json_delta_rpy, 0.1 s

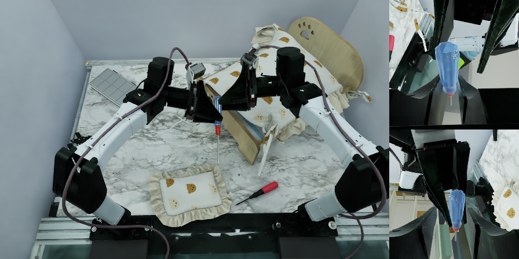R 280 -33 342, 5 99 -15, 25 -16 -95, 46. L 244 -12 321, -10 -98 -20, -25 -17 95, 21. Camera -164 46 957, 50 1 -87, -1 -100 -2

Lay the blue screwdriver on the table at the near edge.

{"right": {"position": {"x": 0.3, "y": 3.0, "z": -0.4}, "grip": 0.51}, "left": {"grip": 0.00}}
